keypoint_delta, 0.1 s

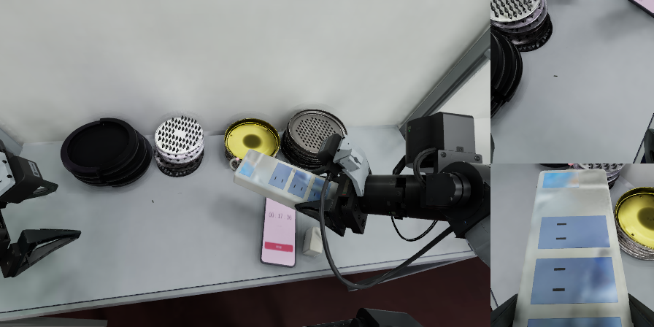R 134 377 193, -71 62 34, 44 2 90, 67. L -265 375 148, 55 70 45, 64 -1 -77, 98. Camera 561, 5 84 55, 100 -6 0

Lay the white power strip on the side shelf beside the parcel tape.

R528484482524491577503490494 L500500500503500497498500504
